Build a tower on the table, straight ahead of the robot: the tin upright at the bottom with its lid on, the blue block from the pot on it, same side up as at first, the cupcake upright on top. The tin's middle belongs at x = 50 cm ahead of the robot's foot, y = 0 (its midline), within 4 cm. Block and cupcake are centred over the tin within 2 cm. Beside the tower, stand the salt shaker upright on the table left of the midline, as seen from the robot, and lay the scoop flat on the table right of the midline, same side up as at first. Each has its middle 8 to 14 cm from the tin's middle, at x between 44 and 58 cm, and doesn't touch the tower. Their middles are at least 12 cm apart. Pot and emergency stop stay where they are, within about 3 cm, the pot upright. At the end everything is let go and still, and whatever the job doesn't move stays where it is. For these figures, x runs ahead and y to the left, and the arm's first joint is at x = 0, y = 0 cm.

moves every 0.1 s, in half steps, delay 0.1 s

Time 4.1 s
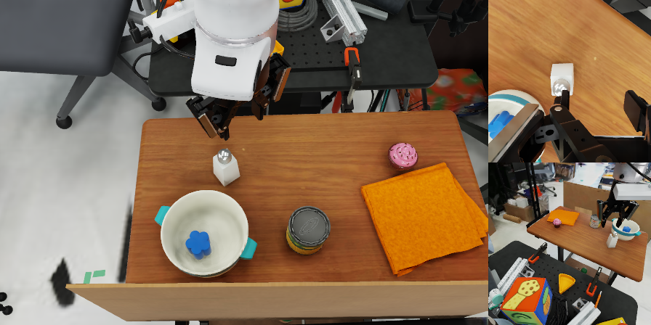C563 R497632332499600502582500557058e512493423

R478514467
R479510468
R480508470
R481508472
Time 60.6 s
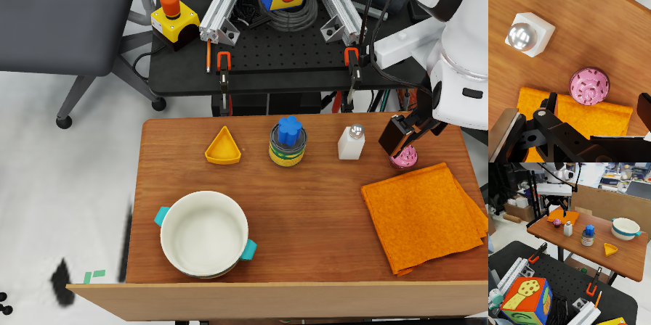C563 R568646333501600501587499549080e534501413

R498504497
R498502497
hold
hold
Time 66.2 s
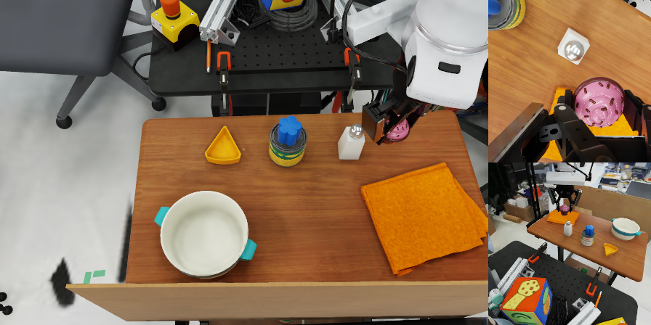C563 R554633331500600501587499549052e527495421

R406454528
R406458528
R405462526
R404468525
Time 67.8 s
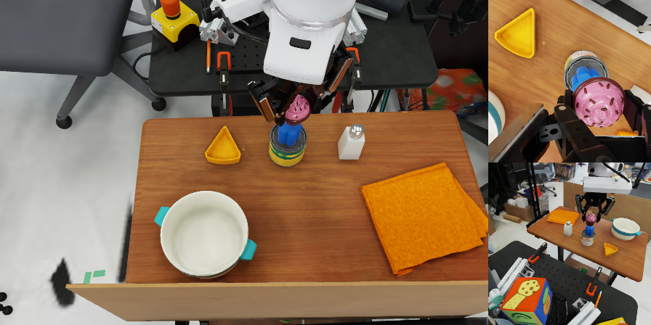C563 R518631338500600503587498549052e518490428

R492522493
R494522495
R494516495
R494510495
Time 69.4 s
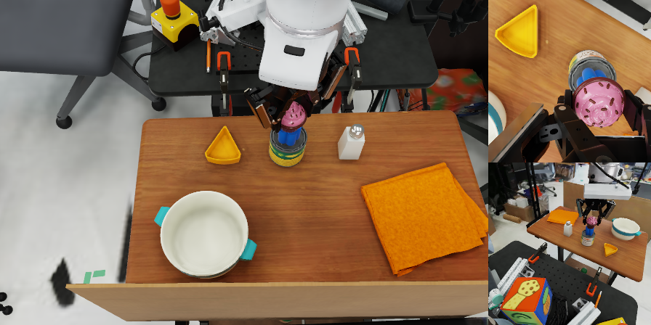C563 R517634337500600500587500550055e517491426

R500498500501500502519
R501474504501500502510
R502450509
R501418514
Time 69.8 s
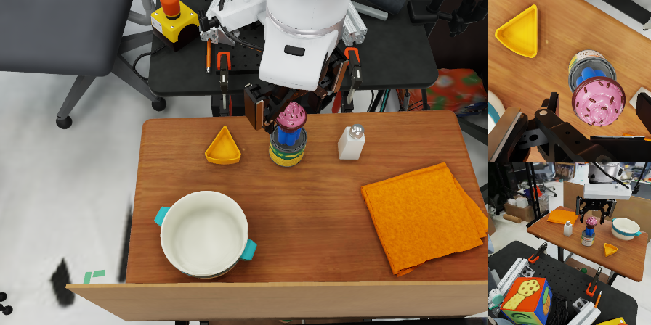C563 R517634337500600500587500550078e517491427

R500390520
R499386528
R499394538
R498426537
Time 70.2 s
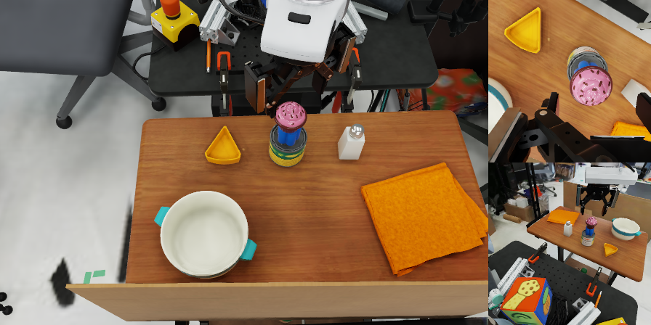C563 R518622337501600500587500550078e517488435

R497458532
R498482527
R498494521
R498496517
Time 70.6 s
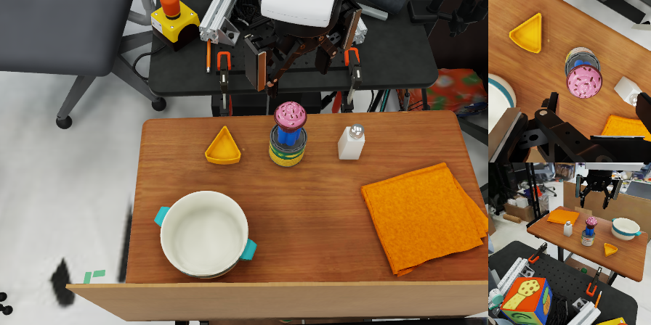C563 R518615340501600499587500550078e517486442

R496494515
R497492512
R497492510
R499494506
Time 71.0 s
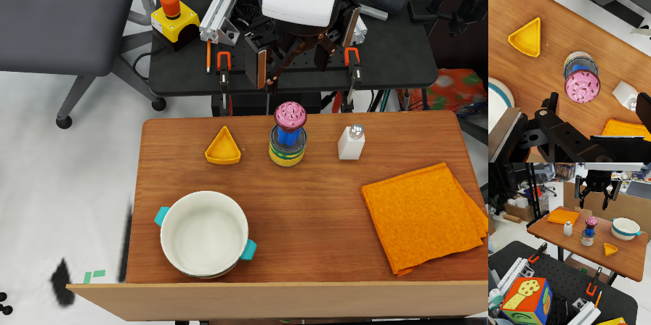C563 R517615341500600501586499551078e517485442

R500496503
hold
hold
hold
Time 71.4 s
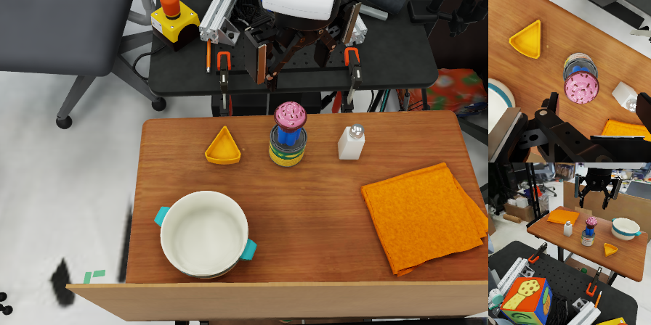C563 R517614342500600501586500550078e517485443

hold
hold
hold
hold
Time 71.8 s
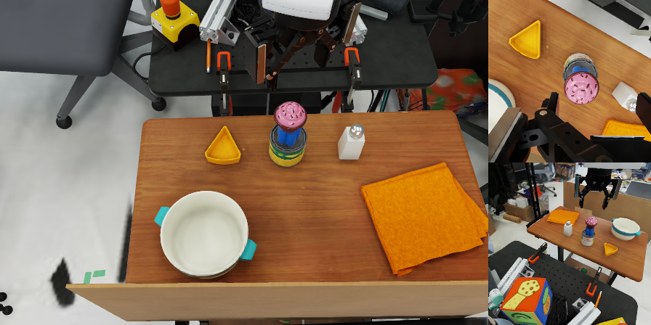C563 R517614342500600501587500550078e517485444

hold
hold
hold
hold
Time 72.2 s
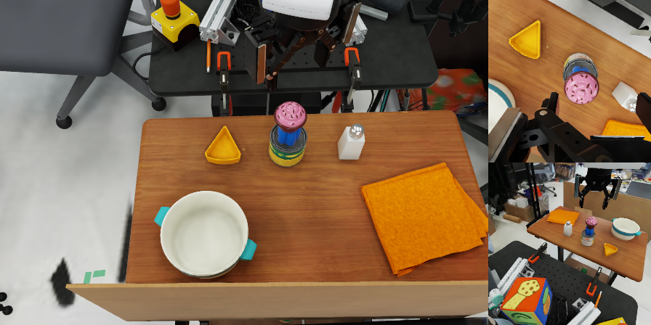C563 R517614342500600501587500550078e517485444

hold
hold
hold
hold
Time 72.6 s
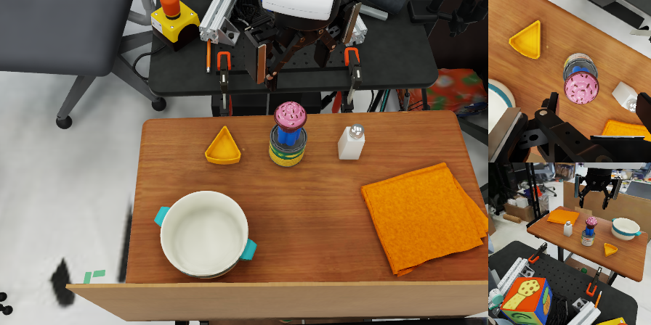C563 R517614342500600501587500550078e517485444

done
